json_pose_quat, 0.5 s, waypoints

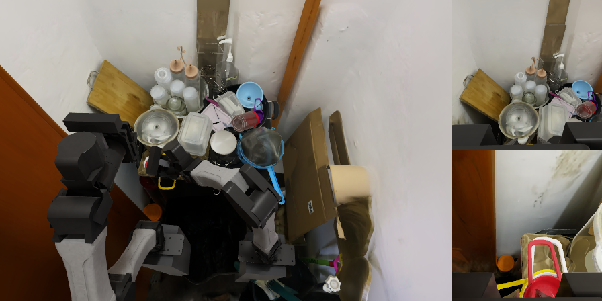R 255 209 126, 16 79 -59, 97 -3 23, 19. L 185 210 479, 96 6 -26, 6 -100 0, 26. Camera -130 -50 992, 50 3 -87, 8 -100 2
{"right": {"position": [0.255, 0.209, 0.126], "rotation": [0.235, -0.604, -0.654, -0.389], "gripper": 0.019}, "left": {"position": [0.185, 0.210, 0.479], "rotation": [0.020, -0.793, -0.023, -0.609], "gripper": 0.026}}

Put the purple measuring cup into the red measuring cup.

{"right": {"position": [0.237, 0.115, 0.208], "rotation": [0.170, -0.683, -0.592, -0.393]}, "left": {"gripper": 0.025}}
